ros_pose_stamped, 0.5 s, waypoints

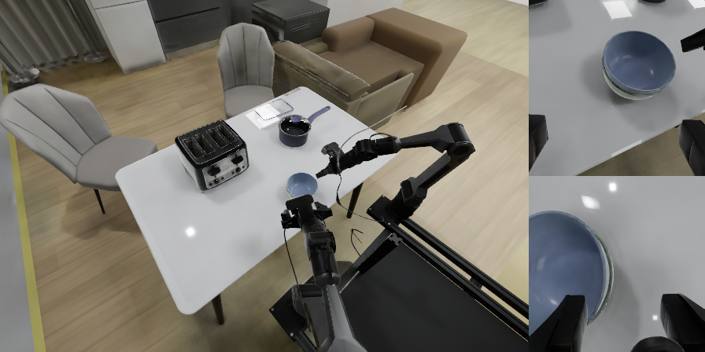R 283 -94 122, 44 19 -88, -2 -98 -22, 47. L 194 139 198, 63 -48 -61, -47 -86 18, 87. Camera -25 486 893, 47 -39 -79, -64 -77 0
right_pose: {position: {x: 0.2828, y: -0.0940, z: 0.1219}, orientation: {x: -0.968, y: 0.035, z: -0.225, w: 0.106}}
right_gripper: {position: 0.0473}
left_pose: {position: {x: 0.1941, y: 0.1387, z: 0.1977}, orientation: {x: 0.878, y: -0.185, z: 0.399, w: 0.187}}
left_gripper: {position: 0.0870}

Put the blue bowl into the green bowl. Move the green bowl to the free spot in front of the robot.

right_pose: {position: {x: 0.2270, y: -0.1335, z: 0.1620}, orientation: {x: -0.922, y: -0.100, z: -0.339, w: 0.157}}
right_gripper: {position: 0.0877}
left_pose: {position: {x: 0.1947, y: 0.1383, z: 0.1980}, orientation: {x: 0.878, y: -0.185, z: 0.399, w: 0.187}}
left_gripper: {position: 0.0878}
